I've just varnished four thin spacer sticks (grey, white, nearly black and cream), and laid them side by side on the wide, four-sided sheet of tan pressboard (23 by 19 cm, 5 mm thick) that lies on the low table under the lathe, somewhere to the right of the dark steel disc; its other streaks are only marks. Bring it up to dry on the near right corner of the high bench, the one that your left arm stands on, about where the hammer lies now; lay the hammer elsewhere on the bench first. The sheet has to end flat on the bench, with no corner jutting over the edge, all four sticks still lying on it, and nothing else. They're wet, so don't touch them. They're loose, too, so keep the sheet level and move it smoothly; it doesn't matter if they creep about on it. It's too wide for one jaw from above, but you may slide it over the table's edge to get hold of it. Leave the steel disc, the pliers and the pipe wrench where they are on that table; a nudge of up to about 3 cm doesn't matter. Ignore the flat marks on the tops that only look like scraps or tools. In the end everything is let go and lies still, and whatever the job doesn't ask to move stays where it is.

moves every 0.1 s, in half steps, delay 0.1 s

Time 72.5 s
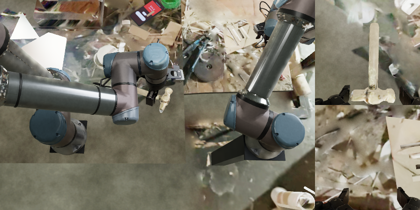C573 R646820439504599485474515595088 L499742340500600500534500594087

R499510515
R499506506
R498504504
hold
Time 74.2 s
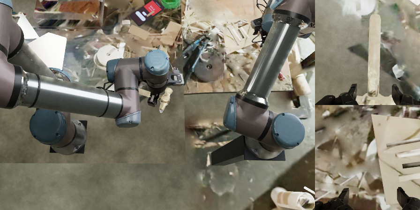C573 R644824448503599485475516596088 L500753340500600500534500594059

R468528615 L497538501500500500487
R466528618 L497522501499500502488
R467528616 L497510501499500502460
R468528610 L497502501499500502460
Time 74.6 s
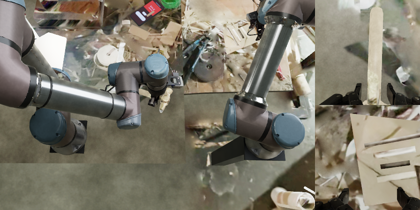C573 R640827461503599485475516596088 L500758340500600500533500594045

R473524597 L499496502500500500460
R475520584 L500494500500500500461
R481516565 L500494500500500500475
R485512549 L502494501500500500475
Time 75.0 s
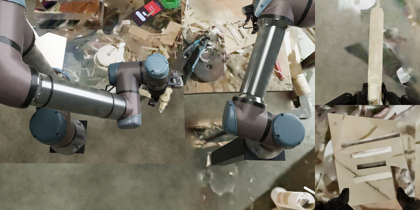C573 R637830473503599485475516595088 L500759340500600500533500594025

R490508531 L502496501500500500475
R495504518
R497502510
R500500504
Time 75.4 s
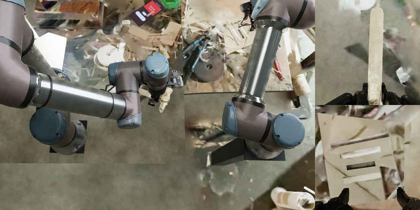C573 R636831478503599485475516595088 L500758340500600500534500594025

hold
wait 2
L500490500
L500482500
L495464493500498500490
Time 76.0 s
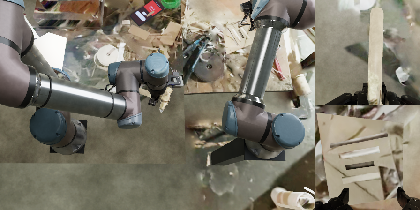C573 R636831478503599485475516595088 L500758340500600500533500594025

L492450485
L482446454500490500490
L472446426500484500490
L454460387500474500490
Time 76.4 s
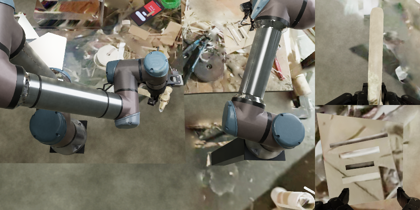C573 R636831478503599485475516595088 L499752338500600500532500595025

L439476354500466500490
L430490333500462500490
L424500319500458500490
L425512322500460500490
